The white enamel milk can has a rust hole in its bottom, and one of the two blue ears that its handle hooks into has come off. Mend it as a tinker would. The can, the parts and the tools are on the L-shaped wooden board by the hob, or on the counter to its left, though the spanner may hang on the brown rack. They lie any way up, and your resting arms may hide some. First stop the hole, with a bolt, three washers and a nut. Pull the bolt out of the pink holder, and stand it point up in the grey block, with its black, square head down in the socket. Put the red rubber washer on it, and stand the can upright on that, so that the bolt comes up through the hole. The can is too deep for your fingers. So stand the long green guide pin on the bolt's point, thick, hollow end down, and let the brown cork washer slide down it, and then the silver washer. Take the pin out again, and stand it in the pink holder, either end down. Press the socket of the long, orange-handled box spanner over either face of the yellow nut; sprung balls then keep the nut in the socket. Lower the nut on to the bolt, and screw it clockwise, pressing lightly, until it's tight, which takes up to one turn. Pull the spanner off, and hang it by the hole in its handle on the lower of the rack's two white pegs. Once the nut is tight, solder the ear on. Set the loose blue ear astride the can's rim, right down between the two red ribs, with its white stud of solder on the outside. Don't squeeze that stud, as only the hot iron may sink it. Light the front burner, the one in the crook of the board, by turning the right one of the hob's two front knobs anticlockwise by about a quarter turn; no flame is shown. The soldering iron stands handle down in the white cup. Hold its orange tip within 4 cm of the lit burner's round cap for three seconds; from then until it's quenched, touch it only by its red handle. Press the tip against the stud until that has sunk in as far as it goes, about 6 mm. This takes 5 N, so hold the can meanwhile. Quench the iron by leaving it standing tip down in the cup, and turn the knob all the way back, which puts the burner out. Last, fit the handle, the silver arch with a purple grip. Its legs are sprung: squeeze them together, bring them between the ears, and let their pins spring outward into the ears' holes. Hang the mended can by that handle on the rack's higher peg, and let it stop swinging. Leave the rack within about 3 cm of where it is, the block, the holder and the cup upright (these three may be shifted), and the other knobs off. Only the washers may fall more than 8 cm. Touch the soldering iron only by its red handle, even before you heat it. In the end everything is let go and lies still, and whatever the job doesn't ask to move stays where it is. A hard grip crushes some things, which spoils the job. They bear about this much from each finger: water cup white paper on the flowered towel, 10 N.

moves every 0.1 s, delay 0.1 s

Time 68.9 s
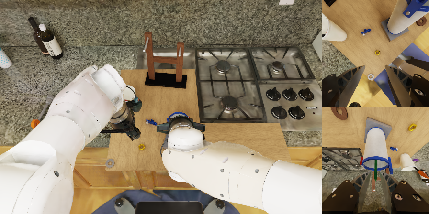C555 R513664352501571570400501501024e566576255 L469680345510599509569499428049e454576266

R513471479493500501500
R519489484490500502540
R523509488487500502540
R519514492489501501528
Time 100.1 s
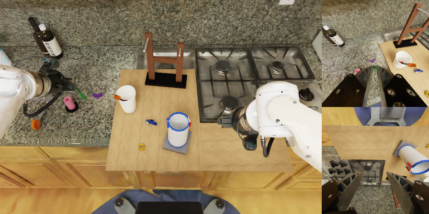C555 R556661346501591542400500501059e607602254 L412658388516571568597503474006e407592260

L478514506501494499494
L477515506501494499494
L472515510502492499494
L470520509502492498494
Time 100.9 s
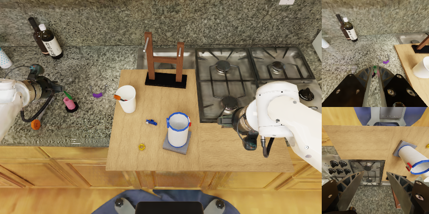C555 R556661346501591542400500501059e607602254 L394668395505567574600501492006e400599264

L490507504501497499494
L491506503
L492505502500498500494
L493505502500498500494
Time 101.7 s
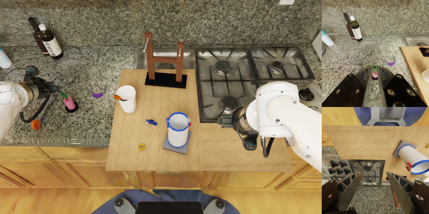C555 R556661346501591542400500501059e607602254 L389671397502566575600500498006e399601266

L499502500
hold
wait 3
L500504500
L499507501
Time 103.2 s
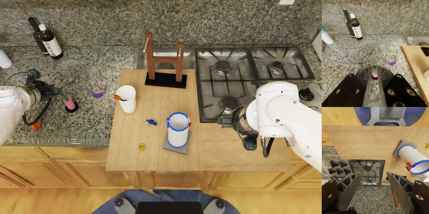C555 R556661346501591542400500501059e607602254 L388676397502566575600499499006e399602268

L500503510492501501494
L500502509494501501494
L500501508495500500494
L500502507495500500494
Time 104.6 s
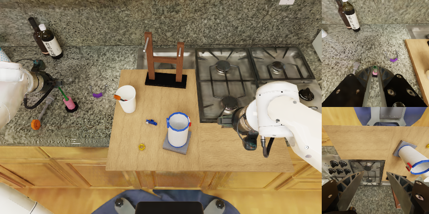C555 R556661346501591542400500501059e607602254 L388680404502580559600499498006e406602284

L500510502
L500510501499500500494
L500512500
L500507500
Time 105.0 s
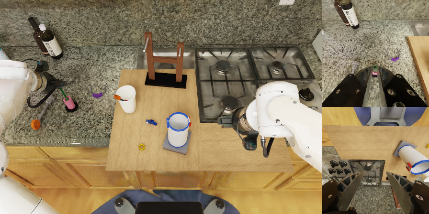C555 R556661346501591542400500501059e607602254 L388684404501582558600500498006e407604288

L500505500
L500507500
L500509500
L500509499
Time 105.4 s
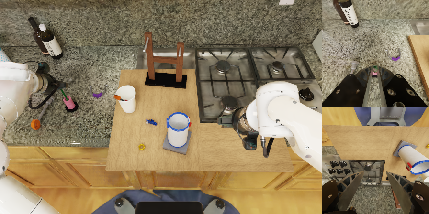C555 R556661346501591542400500501059e607602254 L388686405501582558600500498006e407605288

L501507500
L501505499500500500517
L500503499500500500517
L500501500500500500514
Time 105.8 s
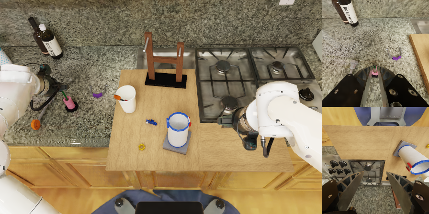C555 R556661346501591542400500501059e607602254 L388688404501582558600500498021e407605289

hold
hold
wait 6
L500485493
L500470487
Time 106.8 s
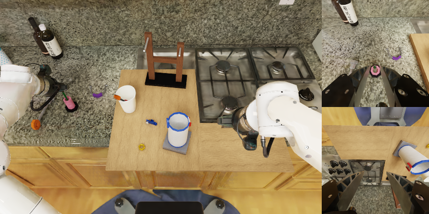C555 R556661346501591542400500501059e607602254 L388687403501582557600500498023e407604286

L495457482
L490456478502501500500
L478459474506502499512e484495459
L469467469508502499512
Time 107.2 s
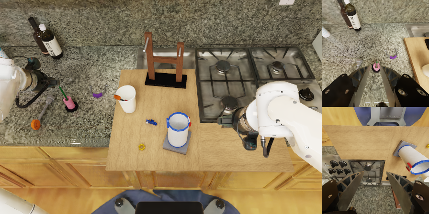C555 R556661346501591542400500501059e607602254 L385669396502579561600500496028e404600276

L468483469507502499507
L473493472507502499500
L474500473506502499500
L484501483504501499500
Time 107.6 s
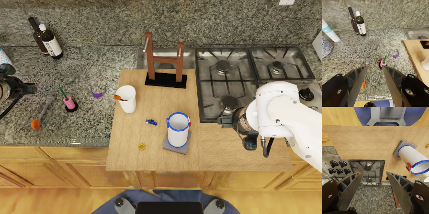C555 R556661346501591542400500501059e607602254 L372664384505572569600500492034e397603261

L485506484504501499500
L481510479505502499500
L474516474505502499500
L480523480504501499500
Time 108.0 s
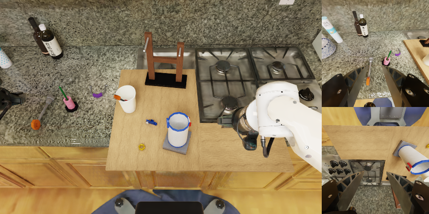C555 R556661346501591542400500501059e607602254 L364666377508567574599500489034e393607253

L486532484503501499500
L490536486502501499500
L491538488
L494538492501500499500
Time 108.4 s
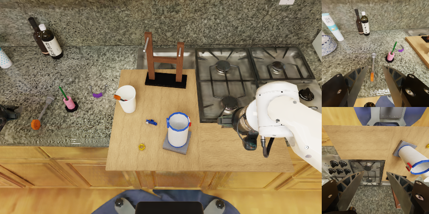C555 R556661346501591542400500501059e607602254 L359679372509564576599500489034e390612249

L495539493
L498526494
L498525495500501500500
L496528496
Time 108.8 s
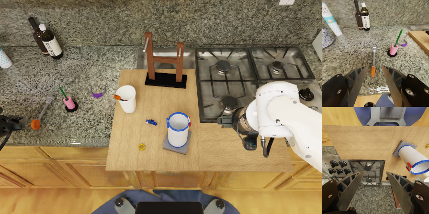C555 R556661346501591542400500501059e607602254 L358690371509562578599501487034e388617249

L495536492500500499500
L495526494
L496522494
L497518496501500500500
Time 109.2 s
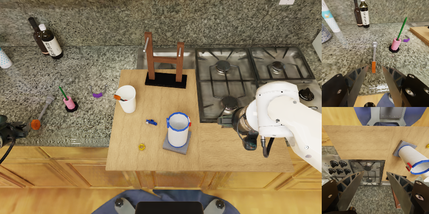C555 R556661346501591542400500501059e607602254 L356700369510561578599500487034e386621250

L498517496
L498515496
L497511498
L498510498
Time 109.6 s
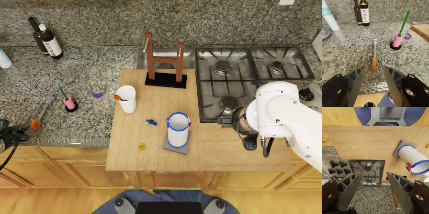C555 R556661346501591542400500501059e607602254 L355705368510561579599500487034e385623250

L499510497
L499510497
L498510497
L499507498
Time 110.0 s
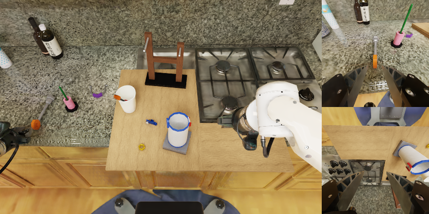C555 R556661346501591542400500501059e607602254 L355708368510561579599500487034e385624251

L499504499
L500502499
L500502499
hold
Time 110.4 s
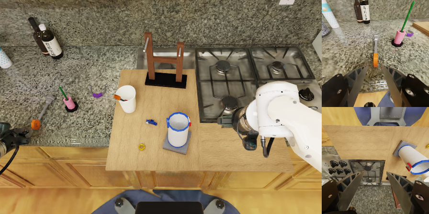C555 R556661346501591542400500501059e607602254 L355709367510561579599500487034e384626251

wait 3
L502509510501501500500
L503515518
L503511515
L501505514
L500506514
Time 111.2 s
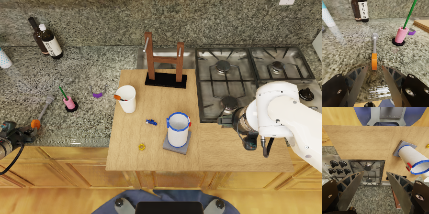C555 R556661346501591542400500501059e607602254 L355714373511561579599500486034e383633253

L502505511
L500503510
L500503509
L501504508
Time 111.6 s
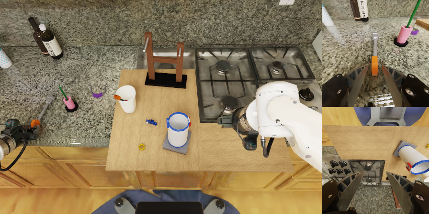C555 R556661346501591542400500501059e607602254 L356717377511560579599500486034e382638255

L500501505
L499501505
L499502506
L501503507
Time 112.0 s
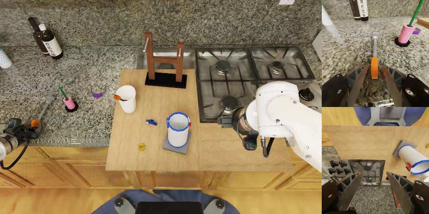C555 R556661346501591542400500501059e607602254 L356719378511561579599500486034e382642255

L500501508
L499499506501500499465
L500497503501500499465
L499496502501500500479
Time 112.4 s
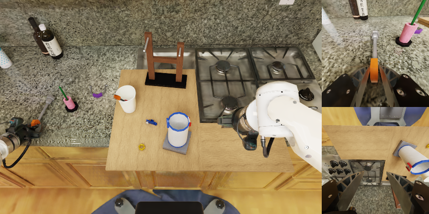C555 R556661346501591542400500501059e607602254 L357720380512560579599499486012e382645256

L499497501500500500488
L500497501500500500488
L500497502501500500488
L500497501
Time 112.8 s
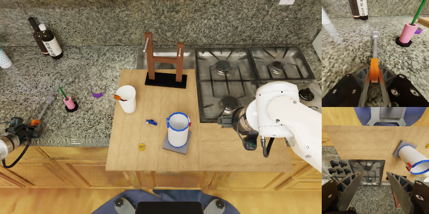C555 R556661346501591542400500501059e607602254 L357719380512560579599500486012e382645256

hold
hold
hold
hold
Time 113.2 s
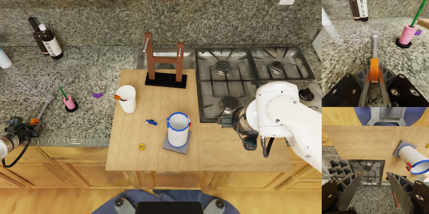C555 R556661346501591542400500501059e607602254 L356719380512560579599500486012e382643256

L500485500
L500468500
L507453505502504505490
L515447510503508508490
L522445512504511510490
